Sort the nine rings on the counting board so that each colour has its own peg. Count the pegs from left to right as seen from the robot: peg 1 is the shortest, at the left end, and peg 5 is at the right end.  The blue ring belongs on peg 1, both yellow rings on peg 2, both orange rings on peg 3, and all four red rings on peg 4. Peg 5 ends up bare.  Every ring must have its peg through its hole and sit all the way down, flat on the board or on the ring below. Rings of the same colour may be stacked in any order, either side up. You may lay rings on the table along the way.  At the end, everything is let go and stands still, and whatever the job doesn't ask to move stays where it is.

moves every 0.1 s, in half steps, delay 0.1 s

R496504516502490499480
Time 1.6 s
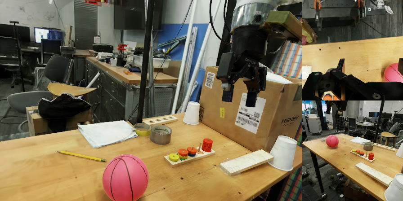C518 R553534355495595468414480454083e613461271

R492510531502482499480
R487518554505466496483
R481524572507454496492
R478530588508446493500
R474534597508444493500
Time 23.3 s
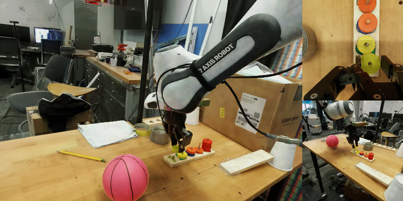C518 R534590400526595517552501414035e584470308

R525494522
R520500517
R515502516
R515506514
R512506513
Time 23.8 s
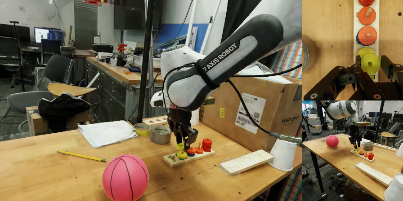C518 R538589403526595516552500414035e585470308

R510512512
R505518509
R501518510
R499518511
R498518513
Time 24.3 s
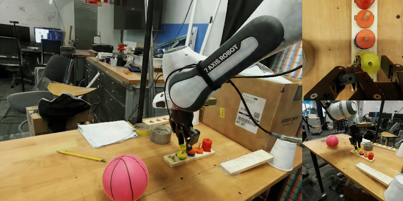C518 R540590402527595515551499414035e586470309

R496516514
R496516516
R496514516
R496514516
R496512516
R494512516
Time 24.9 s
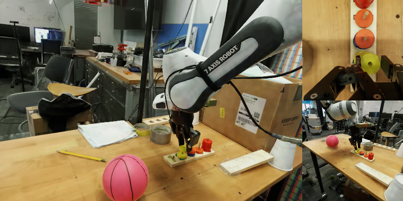C518 R540591402527595515551499414035e586470309

R496512516
R495508512
R496504507
R493498506
R495494506
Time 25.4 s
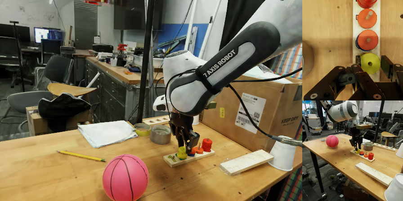C518 R541593403526595515551500414035e585471310

R497494505
R501496504
hold
hold
hold
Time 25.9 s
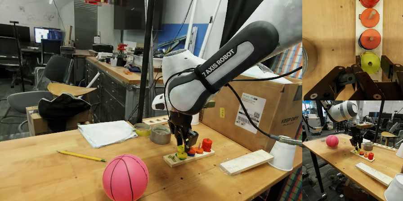C518 R539592404526595516552501414035e585471310

hold
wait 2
R503500497
R503502495
R501502496
R501502496
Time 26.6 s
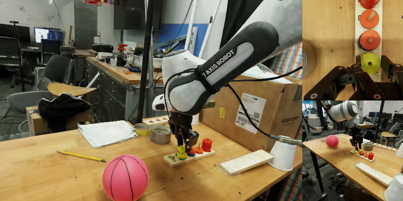C518 R540593404526595516552500414035e584471310

R501504496
R501504496
R501504496
R501504496
R499502496
R499502496
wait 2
R501502498
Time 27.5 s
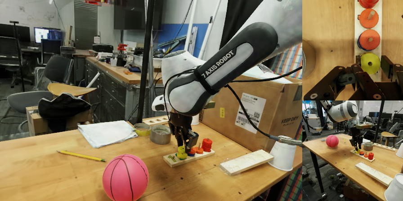C518 R540593404527595516551500414035e584472310

R501504498
R501504498
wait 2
R498504501
R498504501
R498506501
R500512500
R502516499
R500514500
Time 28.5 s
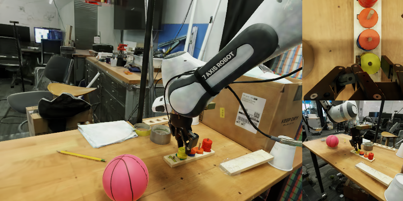C518 R540594404527595516551500414035e584472310

R501510502
R499504504
R500500506
R500500506
R500498506
R500500506
R499500504
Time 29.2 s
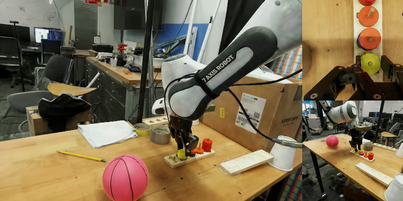C518 R540595403527595516551500414035e584472311

R501500504
hold
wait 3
R501498502500500500528
R501498502500500500528
R504492505500498500527
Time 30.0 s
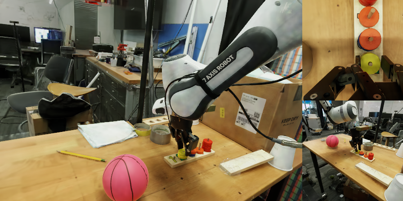C518 R540595403526595516551500414040e584472311

R508488506500498500519
R520484513500498500510
R528482517
R525482516
R525486516
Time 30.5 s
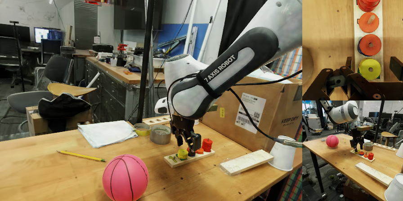C518 R543595405527595516550501413062e585472311

R522490512
R522492510
R521494508
R519498507498494499500
R518502505498494499500
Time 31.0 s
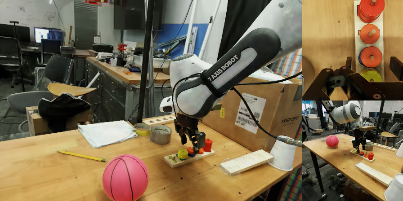C518 R547595408527595516550501413062e586472312

R514502504498494499500
R509506502
R506508500
R504506499
R504504499
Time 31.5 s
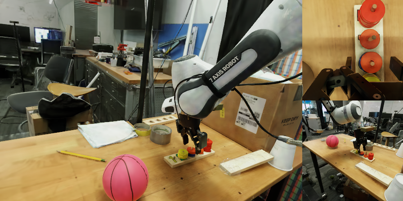C518 R549595409527595516550500413062e586472312

R504502499
hold
hold
hold
R499500496
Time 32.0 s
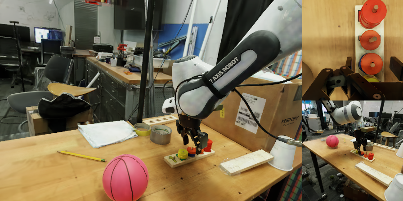C518 R549596409527595516552500414062e586472313

R499500496
R499500496
R499498496
R499498496
R497498497
R497498497
R497498497
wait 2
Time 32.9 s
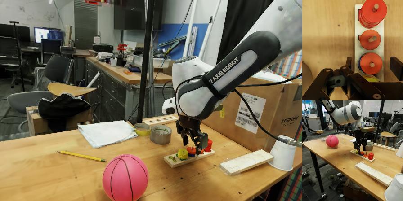C518 R549596409527595516553500415062e586472313

hold
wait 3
R501498498501502502463
R501498498501500502463
R503498497500500500466
R501500498500500500474
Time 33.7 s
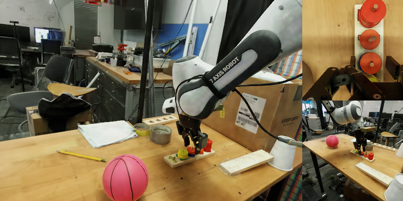C518 R549596409527595516552500415046e586472312

R501500498500500500483
R501500498500500500490
R505486494500500500490
R506472492500500500490
R506460492
R506450492
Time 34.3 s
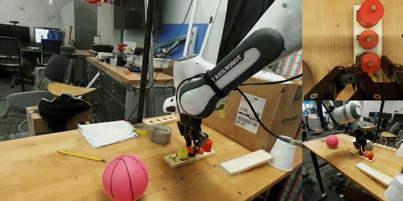C518 R549594408526595517552501415035e587471311

R508452491
R508456491
R511464503
R515470514
R528478523
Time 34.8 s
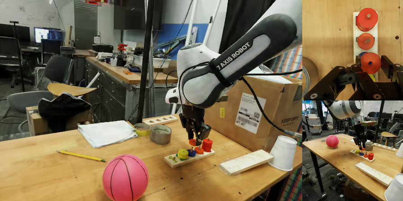C518 R550586408525595518552502414035e589469307

R536484529
R538488531
R530490525
R523496522
R516500520
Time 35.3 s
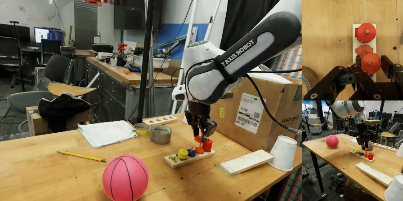C518 R555584411525595517552502414035e591468307

R516502520
R512502519
R509508516
R504514515
R500516515
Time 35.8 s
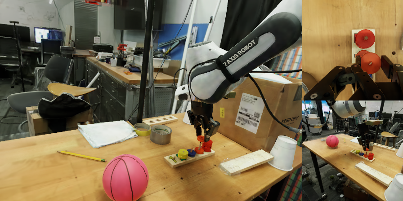C518 R558584412526595517552501414035e591468307

R500518515
R500518515
R498516515
R499512517
R499510517
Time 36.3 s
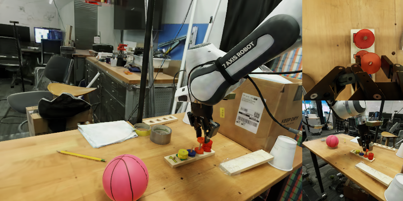C518 R558586412526595516552500414035e591469308

R499510517
R499510517
R499508517
R496504516
R495502512
R495500506
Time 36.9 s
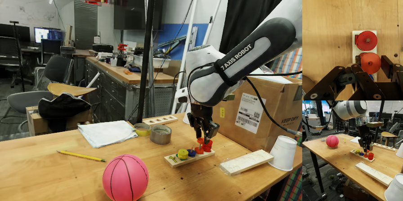C518 R558587414526595516552500415035e590469309

R496498501
hold
R501496496
R503498495
R503498495
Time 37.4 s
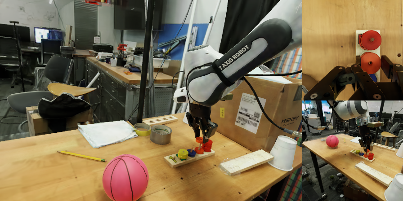C518 R557587415526595516552500415035e590470310

R505498494
R503498495
R503498495
R503498495
R503498495
R503498497
R503498497
R501498498
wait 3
R501498496
R503502495
R503502495
R503504495
R503504495
R501504496
R501504496
hold
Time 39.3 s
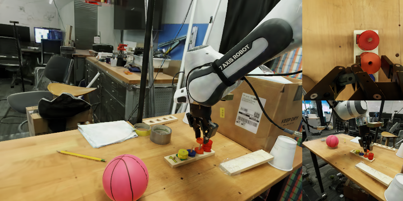C518 R558588414527595516552499415035e590470310

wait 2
R499502502
R499502502
R499504502
R497504503
R497504503
R499504502
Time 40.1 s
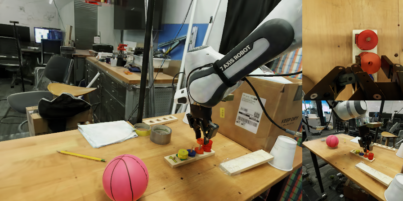C518 R558588413527595516553499415035e590470310

R499504502
R499506502
R499506502
R501508502
R501514502
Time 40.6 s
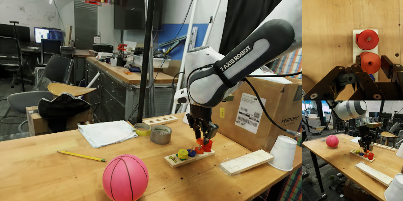C518 R558588413526595516552500415035e590470310

R501520502
R501520502
R501526502
R501528504
R499524504
R500524506
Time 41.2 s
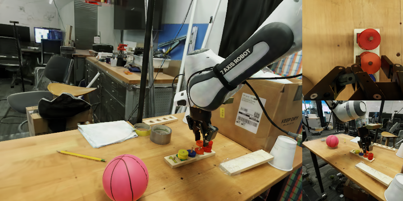C518 R558590413526595516552500415035e590470310

R500524508
R500522508
R502524508
R502524508
R502522508
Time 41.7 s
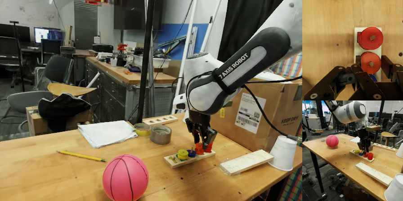C518 R558593413526595516552500415035e589471312

R503516510
R503512510
R503508510
R503508510
R503508510
R503506510
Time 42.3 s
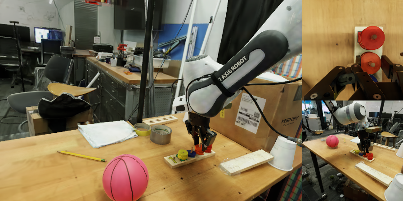C518 R557595413526595516552500415035e589471312

R503504510
R500502508
R500500508
R500500506
R499500504
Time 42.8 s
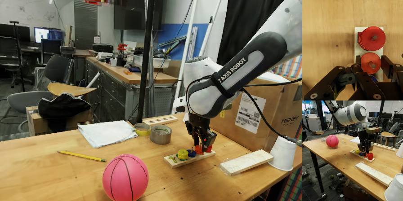C518 R558596413526595516552500415035e588472313

hold
hold
hold
hold
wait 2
R501498498500500500528
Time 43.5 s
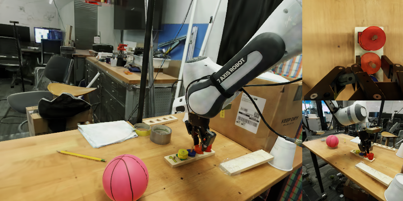C518 R558596414526595516552500415035e588472314

R501496498500500500528
R494494495500500500527
R490490493500500500519
R478490483500500500511
R468492476
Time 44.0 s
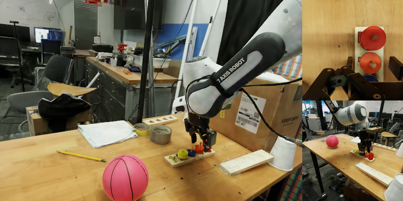C518 R557595414526595517552500415061e588472313

R470492477
R472498475
R476502476
R481504476
R483508476
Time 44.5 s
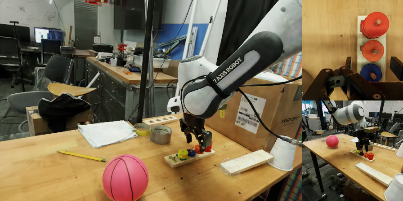C518 R552596412525595517553501415063e587472313

R488506481
R490506480
R488506481
R489506482
R491508484
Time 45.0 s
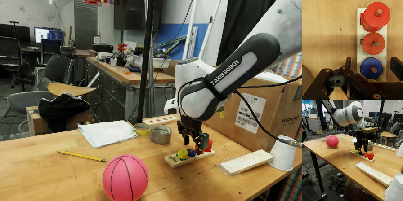C518 R550597411526595517553501415063e586472313

R494508485
R497506488
R497502488
R497500490
R495498491
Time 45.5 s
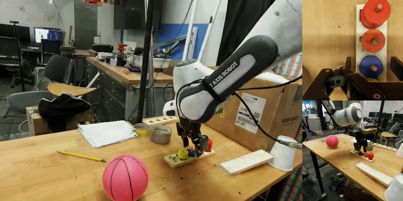C518 R550599410526595516552500415063e585473314

R495498491
R497498490
R500498492
R502498493
R502498493
R505498494
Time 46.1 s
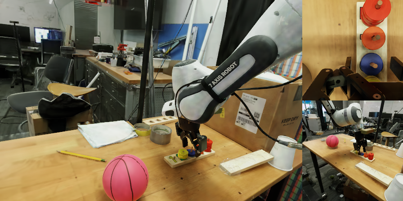C518 R549599409526595516552500415063e585473314

R505498494
R503496495
R503496497
R503496497
R501496498
R501496498
hold
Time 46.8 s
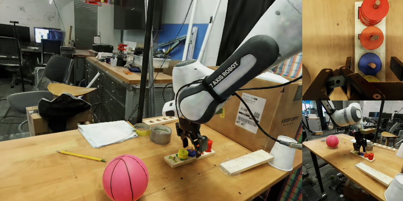C518 R549599409526595516552500415063e585473313

hold
hold
hold
hold
R501502502500500500462
R501502502500500500462
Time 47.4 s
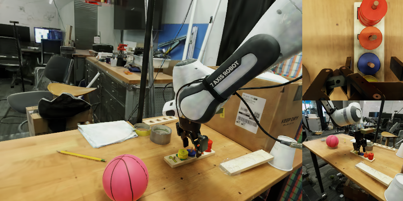C518 R549598408526595516552500415061e586472313

R500502500500500500465
R500500500500500500474
R502500499500500500482
R502500499500500500490
R503480497500500500490
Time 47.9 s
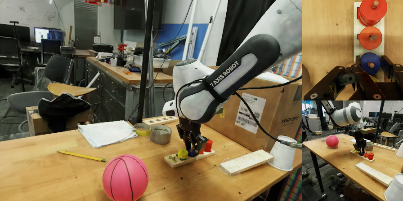C518 R549598408526595516552500415035e586472313

R507462494500500500490
R507442494
R505430494
R502436493
R500446494
R486468494
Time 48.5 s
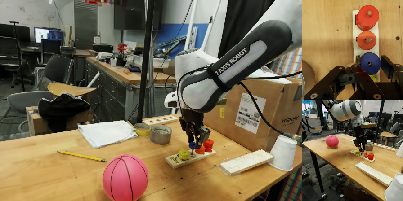C518 R550590408527595517551501414035e588470309

R471486494
R446498480494496502490
R426502467
R417510464
R418518468
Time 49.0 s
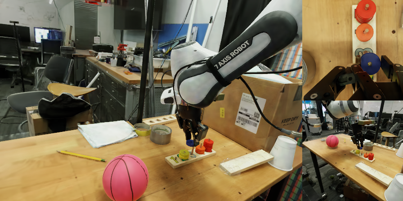C518 R547586405528594518552501415035e589469306

R430526475
R446526487497504503490
R457530494497504503490
R463528500
R466528504
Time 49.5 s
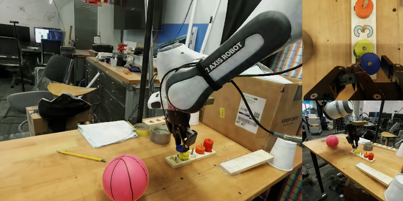C518 R536589398528594518553500415035e586469306

R466526504
R467522508
R469524509
R472526512
R475524514
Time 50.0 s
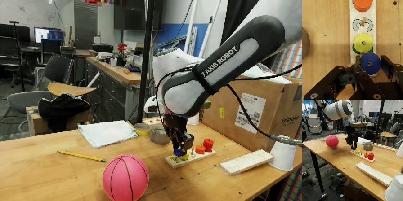C518 R535591396528594517552499415035e584470307

R475522516
R475520516
R476516517
R476514517
R478512517
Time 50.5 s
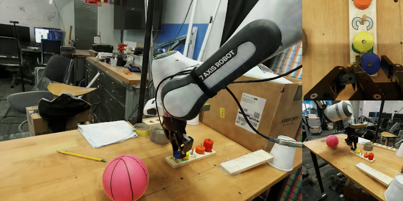C518 R535593396529594516552499415035e583471308

R478510517
R478510517
R481510514
R486508508
R491506505
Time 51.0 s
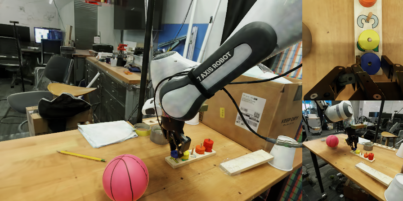C518 R533594398527595517552500415035e583472309

R496502501
hold
R501496498
R503496497
R503498497
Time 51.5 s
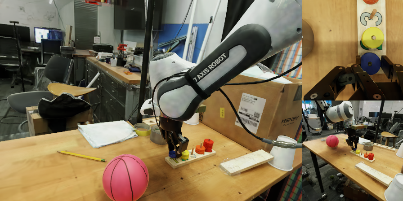C518 R531595399527595516552500414035e582472310

R503498497
R503498497
R503498497
R503498497
R503498497
R503498497
R503498497
R503498497
R503498497
R503498497
R503498497
R503500497
R503500497
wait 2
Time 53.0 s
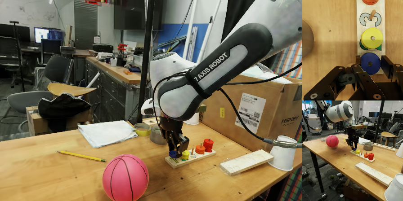C518 R532595398527595516552500414035e582472310

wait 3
R501500498
R505500494
R505500494
R505500494
R503500495
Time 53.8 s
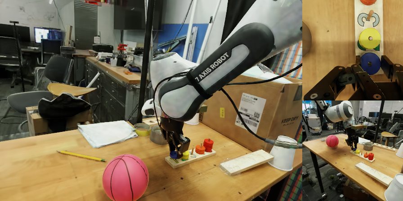C518 R532595398527595516552500415035e582472309

R503500497
hold
R500502500
hold
R499504502
